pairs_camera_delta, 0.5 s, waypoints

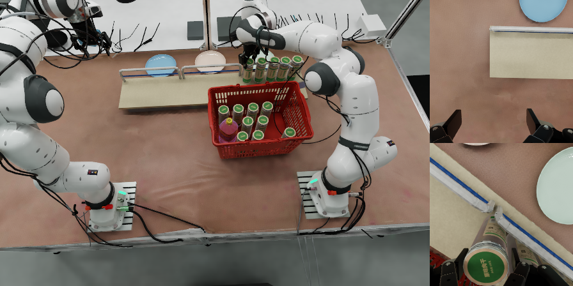R 188 -431 1291, 9 52 85, 76 -59 28, 63. L -518 -390 1055, 3 52 85, 100 -8 2, 89. Camera 1165, -2 -44 -90

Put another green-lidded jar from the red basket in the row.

R: position x=-1 y=-11 z=-37 rotation rx=-0.2 ry=+1.0 rz=+2.3 grip=-1 | L: grip=+1
